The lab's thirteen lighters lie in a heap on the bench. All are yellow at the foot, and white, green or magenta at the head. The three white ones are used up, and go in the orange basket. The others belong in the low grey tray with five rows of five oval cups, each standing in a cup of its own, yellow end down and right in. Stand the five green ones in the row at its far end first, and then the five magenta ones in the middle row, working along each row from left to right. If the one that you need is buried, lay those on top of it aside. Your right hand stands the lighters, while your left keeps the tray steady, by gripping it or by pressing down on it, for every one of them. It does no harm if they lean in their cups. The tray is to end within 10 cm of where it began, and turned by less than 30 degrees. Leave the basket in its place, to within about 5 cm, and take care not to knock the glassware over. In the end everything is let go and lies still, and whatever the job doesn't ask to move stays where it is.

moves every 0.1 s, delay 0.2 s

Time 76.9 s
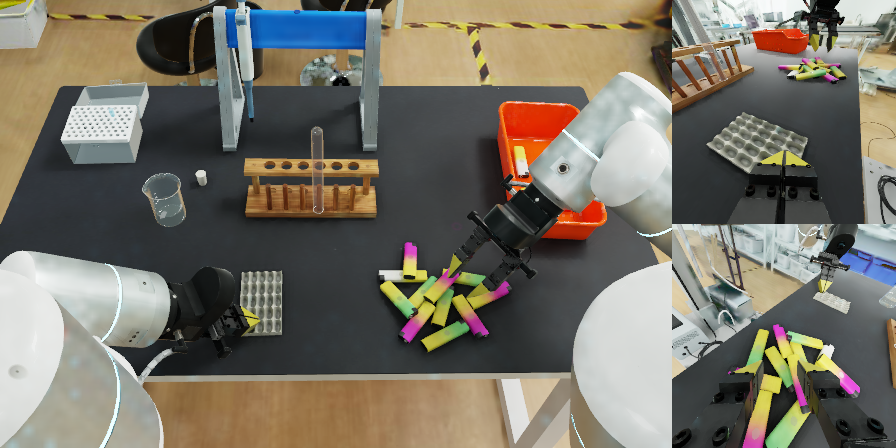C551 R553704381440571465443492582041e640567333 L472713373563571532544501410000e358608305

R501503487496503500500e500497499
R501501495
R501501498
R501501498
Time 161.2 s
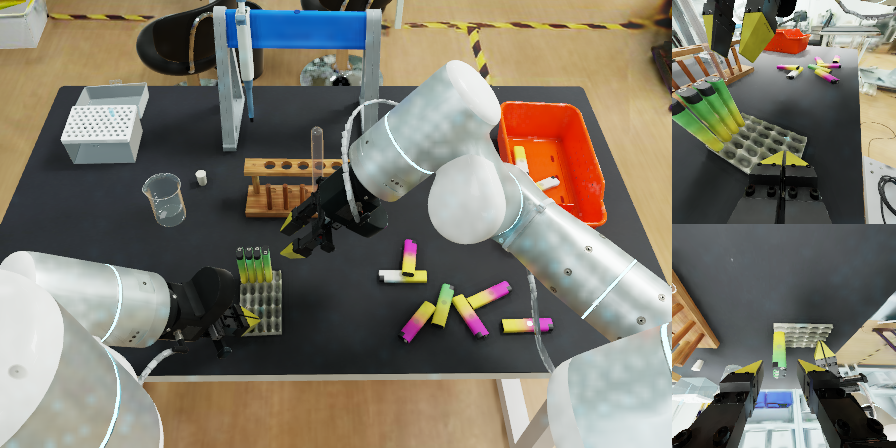C551 R484693396435576496506500400041e626662323 L472713373563571532544501410000e358608305

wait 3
R501501499499500499500e502497502
R505503497496501498500e506490506
R511506494492502496500e511481511
R517510491488503494500e516470516
R522513488484504492500e519460521
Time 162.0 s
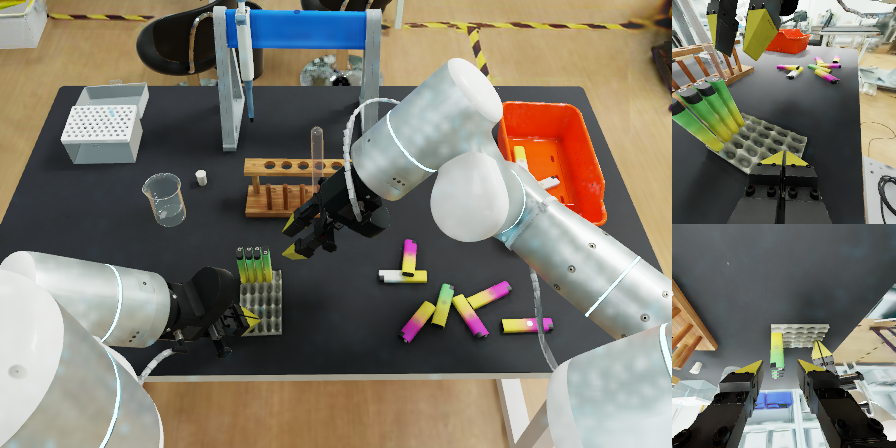C551 R485693395435576494505496400041e628659324 L472713373563571532544501410000e358608305

R528516487481505489500e519451525
R533517486478507486500e518443528
R537516486476509484500e514435531
R540515486474511481500e509429532
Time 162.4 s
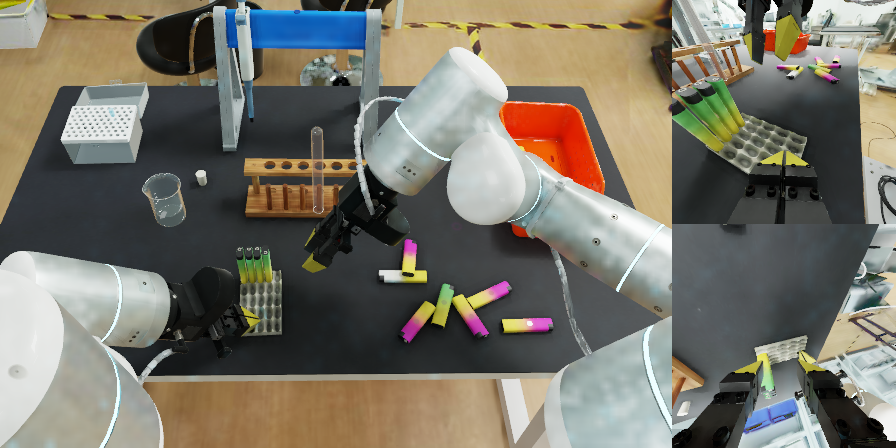C551 R495697390443579479495471404041e635643332 L472713373563571532544501410000e358608305

R544515487473514478500e502425534
R545514490473516476500e494423534
R546512492474518474500e485424534
R545511495474519472500e477426533
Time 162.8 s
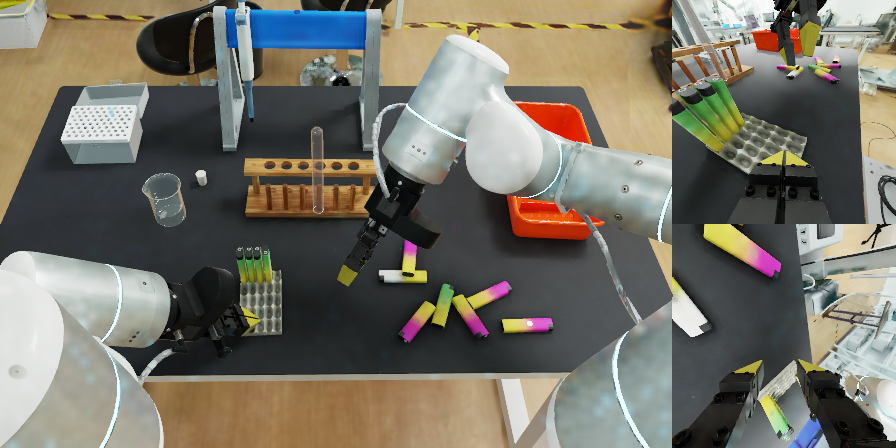C551 R510700384456579457467442426041e638616343 L472713373563571532544501410000e358608305

R544510498476521471500e469431532
R542510503478522471500e462437531
R541509505480522471500e458444528
R539509507481522471500e454453526
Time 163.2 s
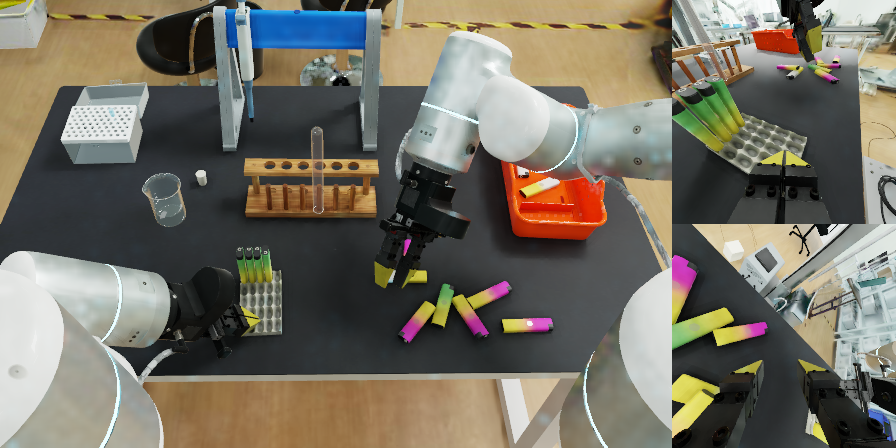C551 R527702382468573440427441466041e629587355 L472713373563571532544501410000e358608305

R536509509484521472500e454461524
R534509511487520474500e455469521
R530509511489518477500e458476518
R527508510491516480500e463483515
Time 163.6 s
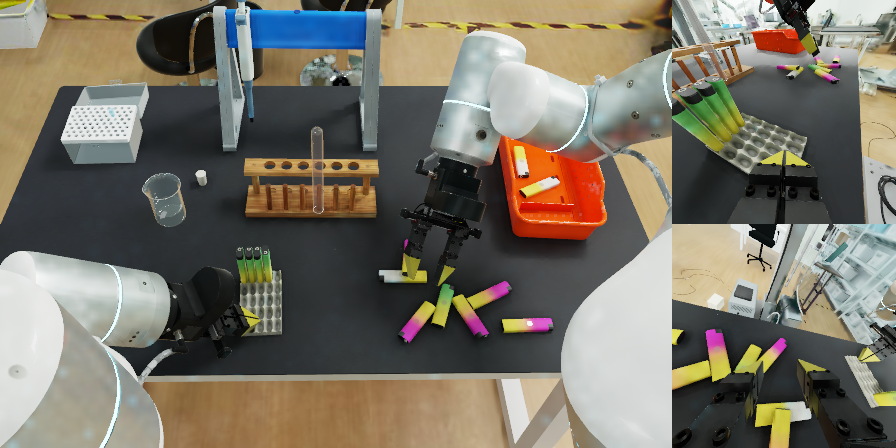C551 R540703386473567431405470507041e613569364 L472713373563571532544501410000e358608305

R523508509493513483500e470489512
R518506507495509487500e478493509
R511504504497505493500e486497506
R505503502499502497500e493499503
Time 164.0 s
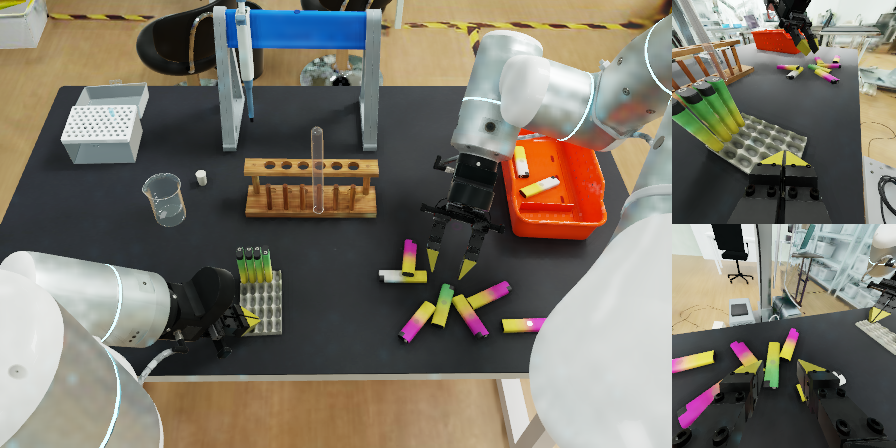C551 R549705390474565428405496531041e601562369 L472713373563571532544501410000e358608305

R503502500
R502501500
R502501500
R502501500
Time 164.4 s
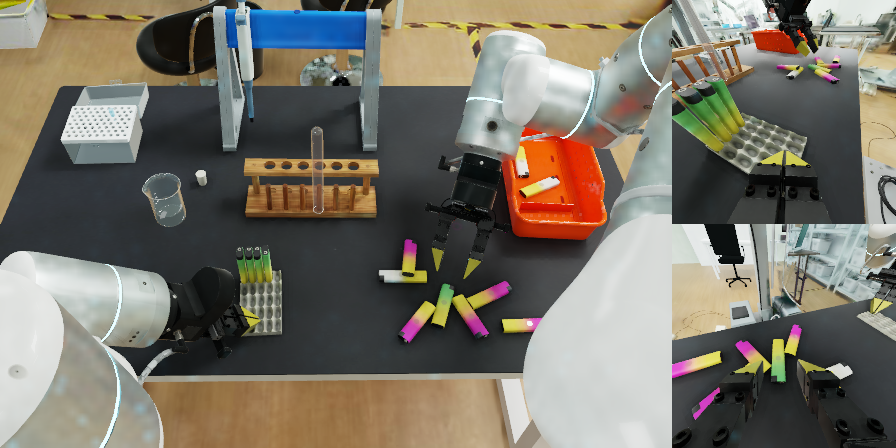C551 R551706390475565428406500534041e598561371 L472713373563571532544501410000e358608305

hold
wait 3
R499506499500500500487
R498511497500500500487
R498514494499499500492
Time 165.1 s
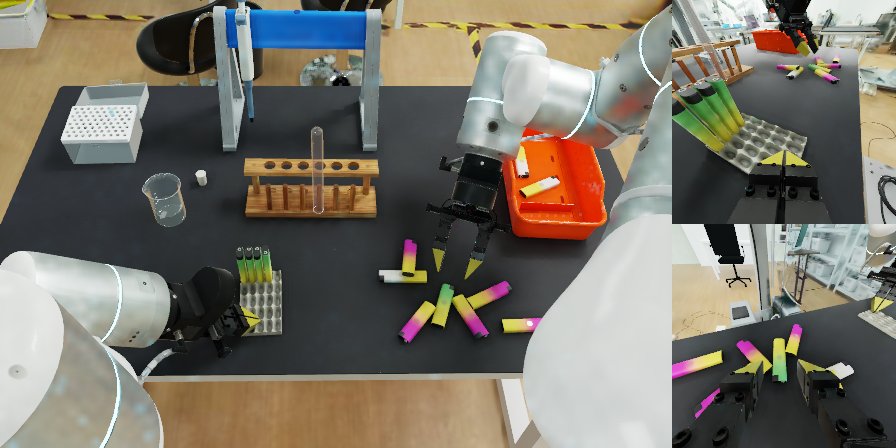C551 R551706390475565428406501534039e597561371 L472713373563571532544501410000e358608305

R498514493
R498511496
R498506497
R499504499
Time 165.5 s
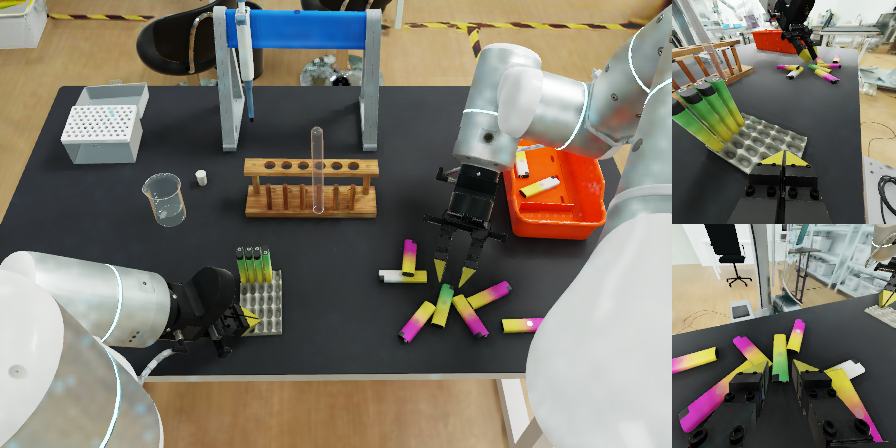C551 R551711388476565428406502533029e596564373 L472713373563571532544501410000e358608305

R499504499
R498504499
R498504498
R498504499
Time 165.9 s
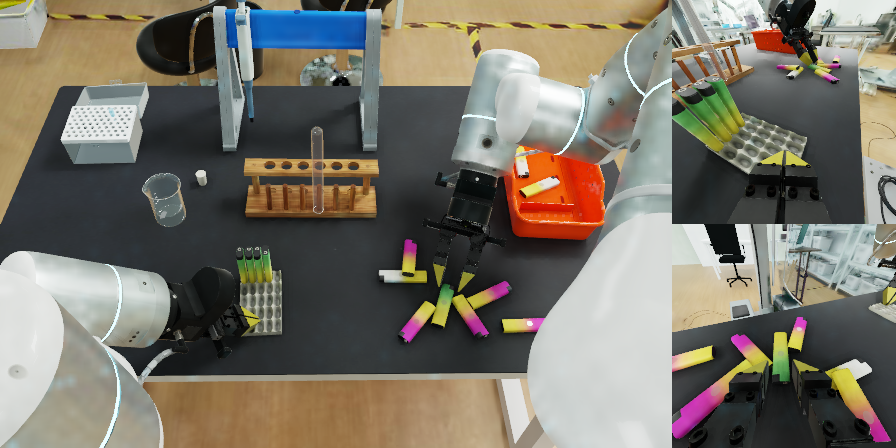C551 R551713388476565428406502533029e595565373 L472713373563571532544501410000e358608305

R499504498
R499503498
R499502499
R498501500500500501483
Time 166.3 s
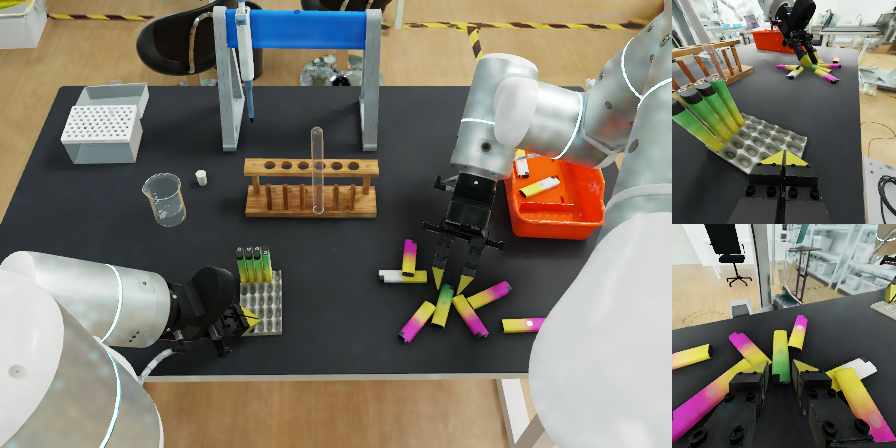C551 R551714387476565428406502533029e595566374 L472713373563571532544501410000e358608305

R498501500500500501483
R498500500500500501490
R499500500500500500492
R499500500500500500492
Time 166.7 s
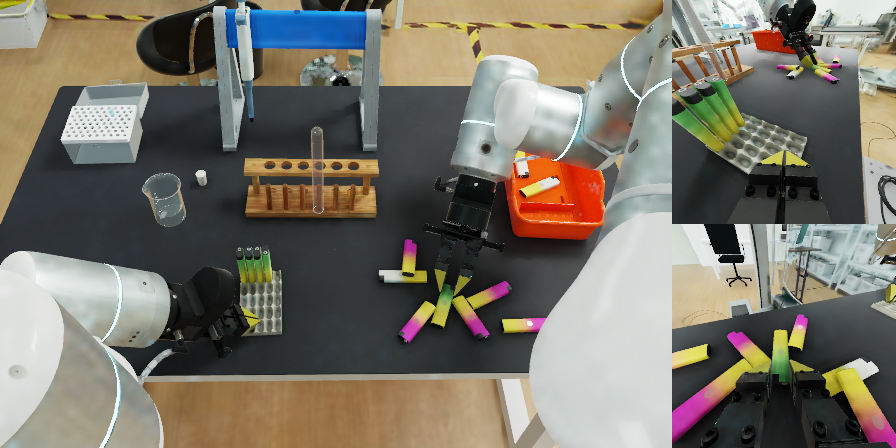C551 R550715387475564428406502533021e595566374 L472713373563571532544501410000e358608305

R499500500500500500492
R499496500
R499492500
R499482500
R499474500
R499468502
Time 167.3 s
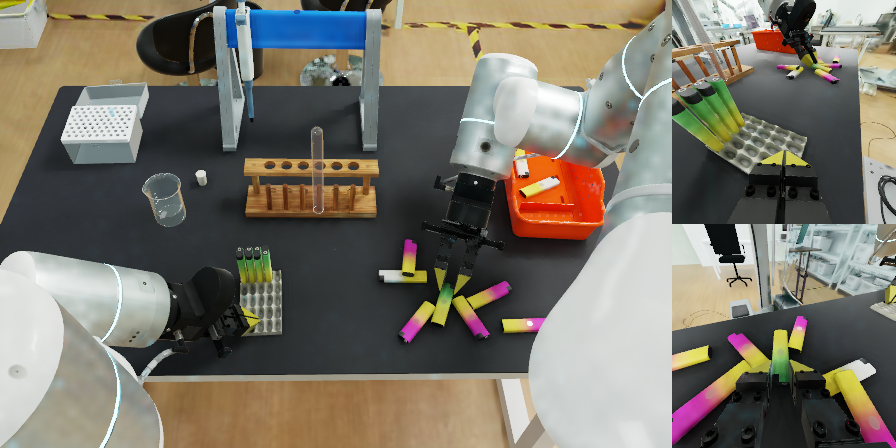C551 R550713387476564427406502533021e595565373 L472713373563571532544501410000e358608305

R498466502
R498478502
R497490501
R498497499
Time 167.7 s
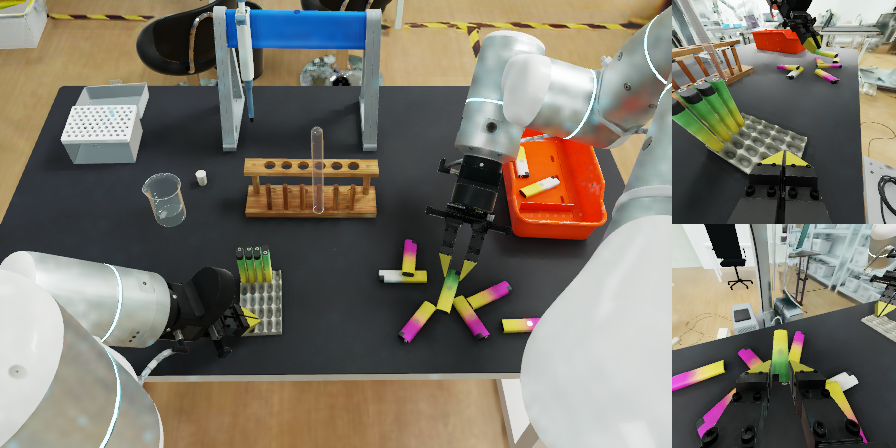C551 R551703387476564427406502533021e599559369 L472713373563571532544501410000e358608305

R499499498
hold
hold
hold
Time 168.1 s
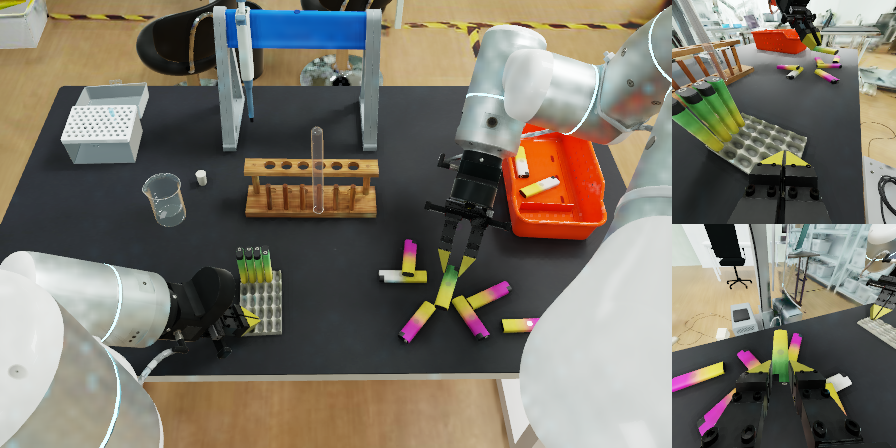C551 R550701387475564428406502533021e600558368 L472713373563571532544501410000e358608305

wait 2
R499499499501499502490e503500498
R495498497502496505490e509503496
R489497494503492509490e518507494
R482495492505488514490e526512491
R477494490508484519490e533517488
R474492489510482522490e540523484
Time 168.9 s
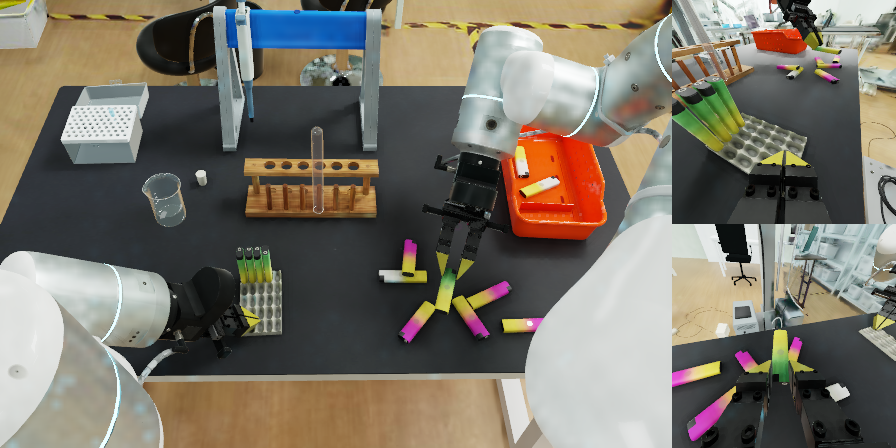C551 R548701385476565428403493525020e604560366 L472713373563571532544501410000e358608305

R470492489511480525490e544532481
R468492491514478527490e546541479
R466493493516478529490e546549475
R463493495518478530490e544558472
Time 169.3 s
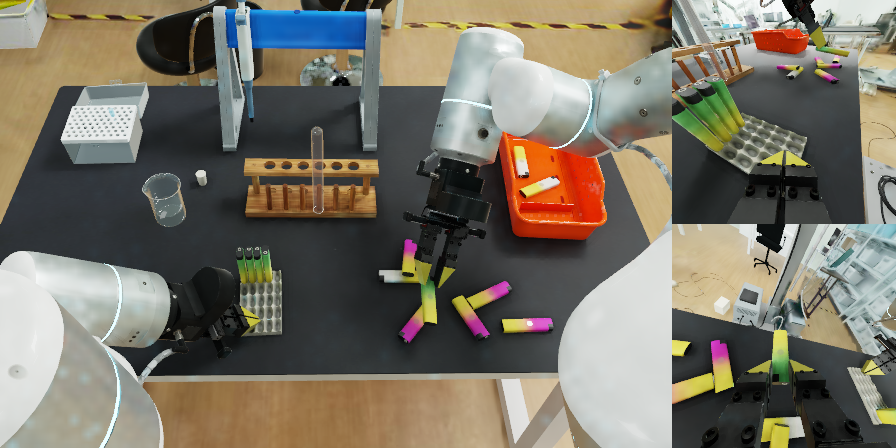C551 R539699381477568431408462493020e619571360 L472713373563571532544501410000e358608305

R462495498521478530490e540567470
R460495501523478529490e533575468
R458495505525480528490e525582466
R456495509525482527490e515586465
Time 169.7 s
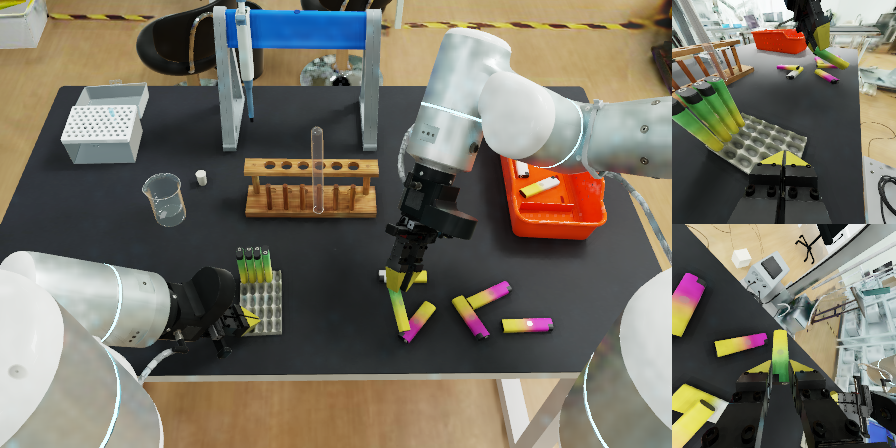C551 R526699379471576442438439451020e634594350 L472713373563571532544501410000e358608305

R456494512526484526490e505587464
R456494515526486523490e495586464
R457492516525488520490e485584464
R458491517524490518490e477579466
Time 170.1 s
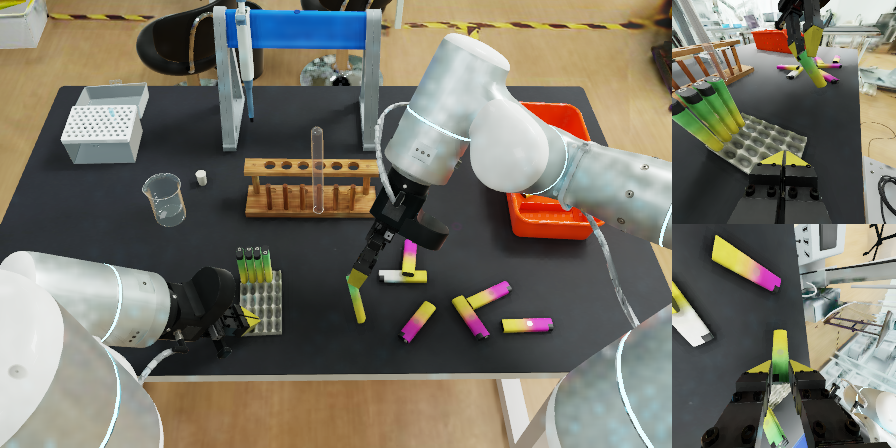C551 R509699383457582462478450416020e639627337 L472713373563571532544501410000e358608305

R461490518522493516490e472571466
R466490516520495513490e468562469
R470490515517496510490e467553472
R474490513514497508490e468544476
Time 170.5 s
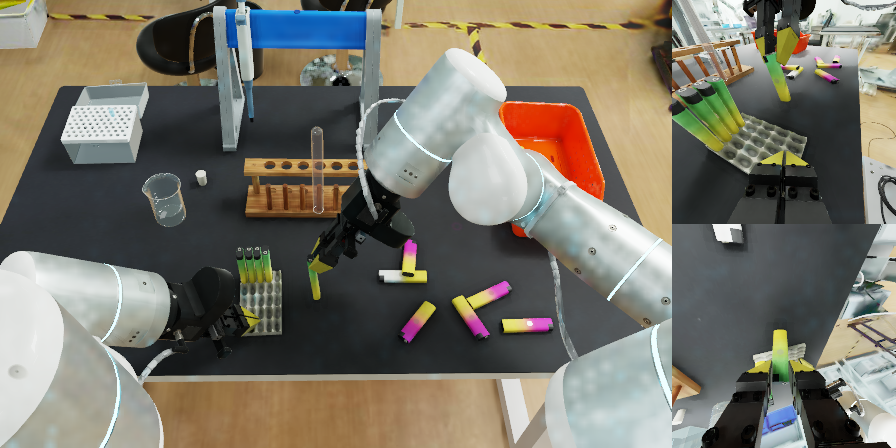C551 R494698390443581483500479402020e630656325 L472713373563571532544501410000e358608305

R479491511512498507490e472534480
R486493508508499505490e479524484
R492496504504500503490e487514490
R496497502e495506495
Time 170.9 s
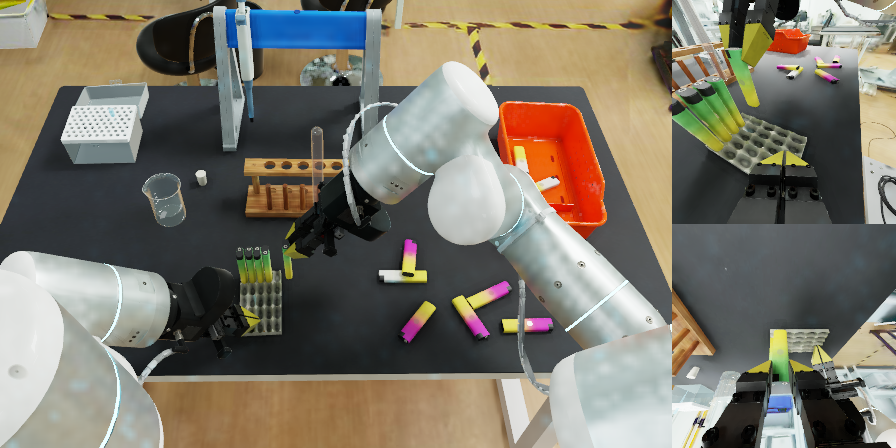C551 R485695395436577496506499400020e619672316 L472713373563571532544501410000e358608305

R498498501
R499498501
hold
hold
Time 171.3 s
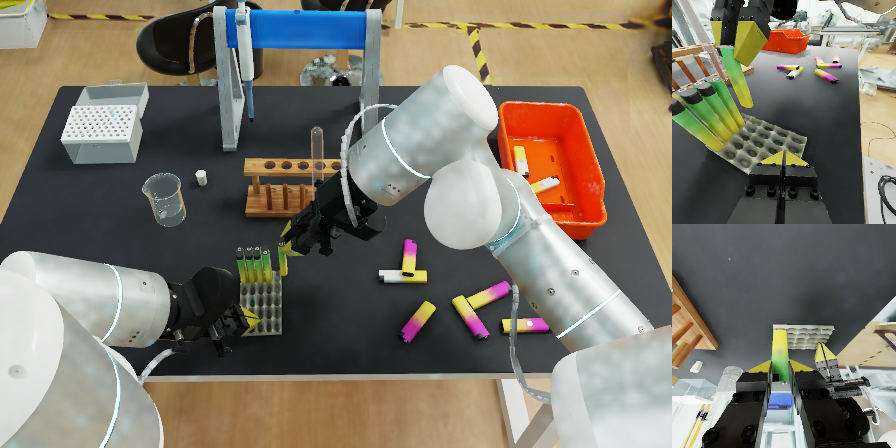C551 R483695396435576497506502400020e616675314 L472713373563571532544501410000e358608305

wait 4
R499501500
R498503500
R498504500
R497506499
R498507499499500500490
R498505499
R499505499
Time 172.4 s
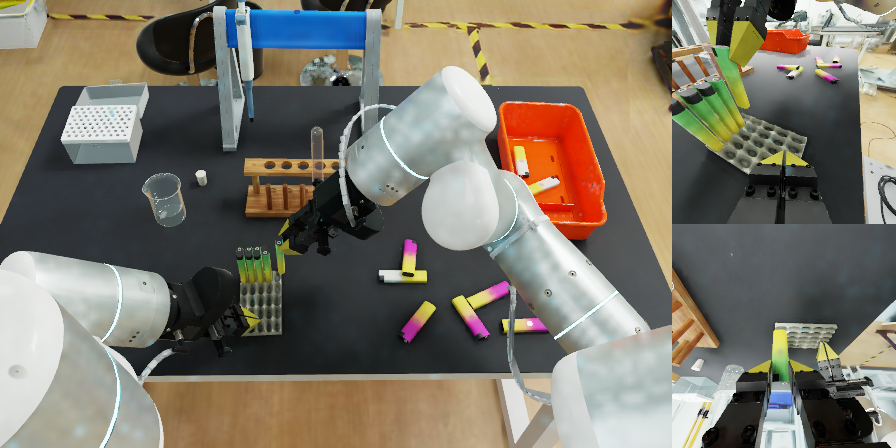C551 R482695396435576498506502400020e615676314 L472713373563571532544501410000e358608305

R498506499499501500490
R498507499
R498507498
R498507499498500500490
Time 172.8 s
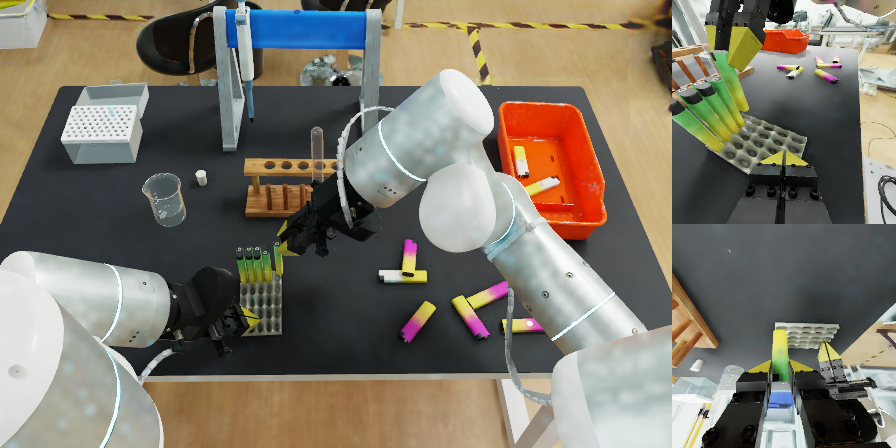C551 R482696397434575498505502400020e615676314 L472713373563571532544501410000e358608305

R498506499
R500505499
R500502499
R500502499
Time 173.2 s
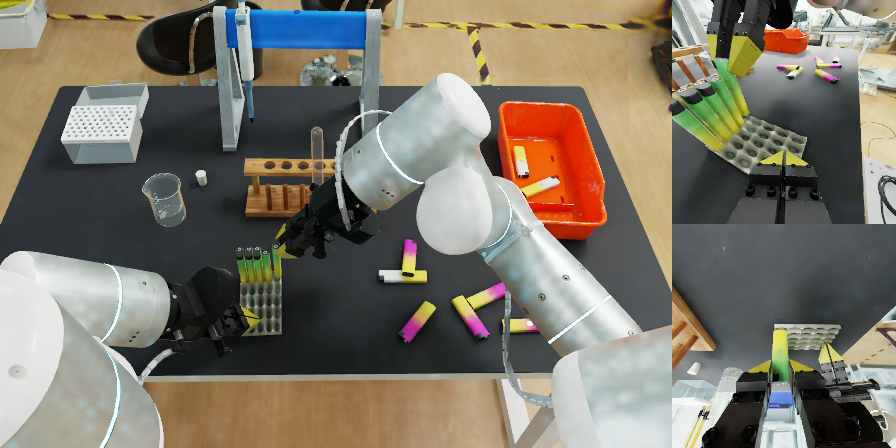C551 R481697397434575498505501400020e614677314 L472713373563571532544501410000e358608305

R500502499
R500502499
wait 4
R499501499
R498501499
R499502499
hold
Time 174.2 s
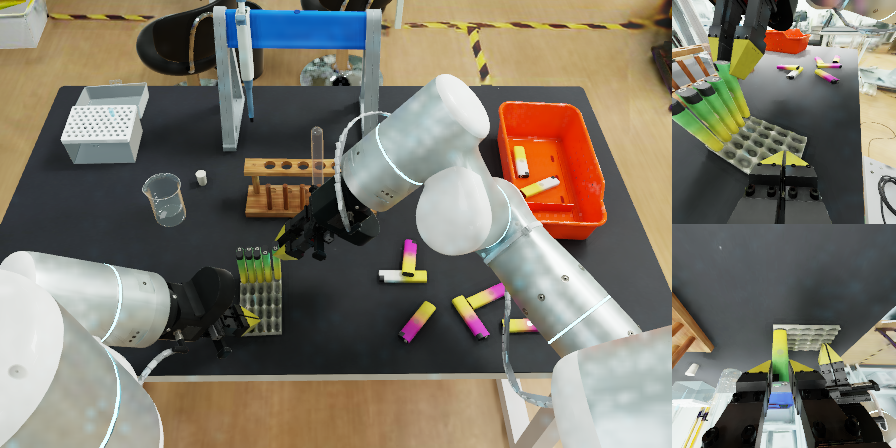C551 R481698396434575497505500400020e614677314 L472713373563571532544501410000e358608305

R500502501
R500502501
R500502501
R500502500
R500503500
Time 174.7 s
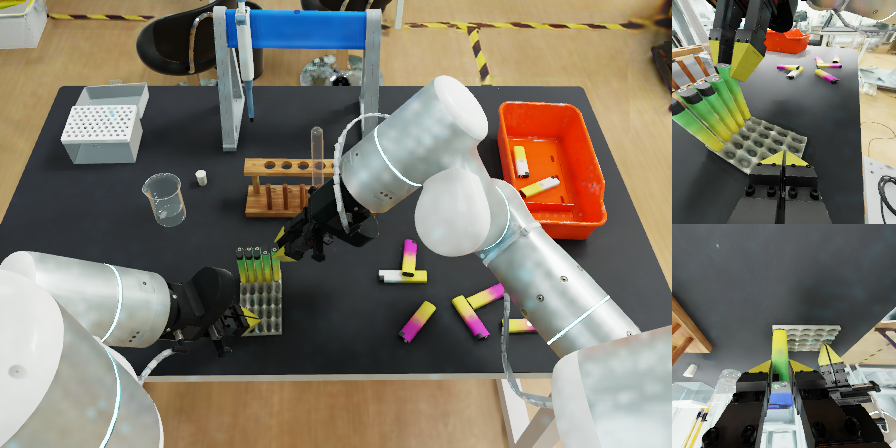C551 R481699396434575497505500400020e614677314 L472713373563571532544501410000e358608305

R500503500
R500504500
R500504501
R500504500
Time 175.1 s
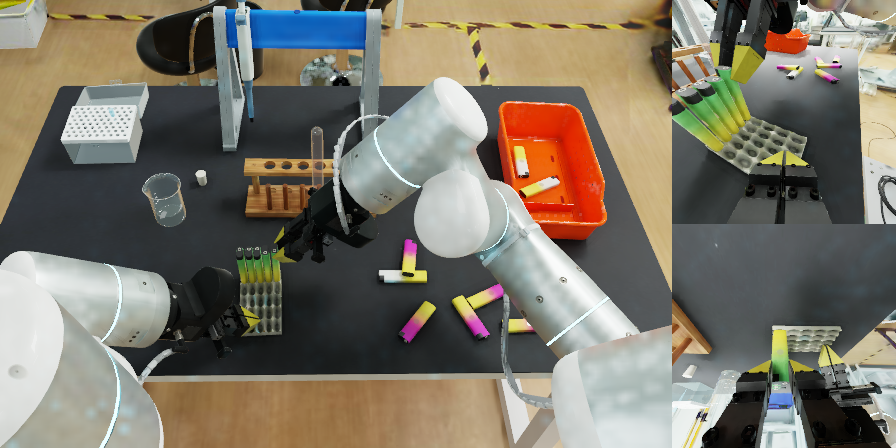C551 R480699396434575497505500400020e614677314 L472713373563571532544501410000e358608305

R501504500
R501503500e504497500
Re504497500
hold
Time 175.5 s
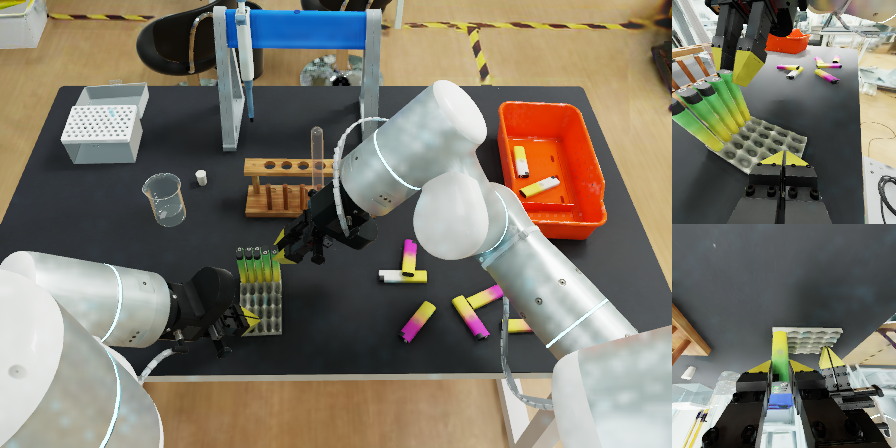C551 R480700396434575497505500400020e614677313 L472713373563571532544501410000e358608305

hold
hold
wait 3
R500500500500500500514
R500500500500500500510
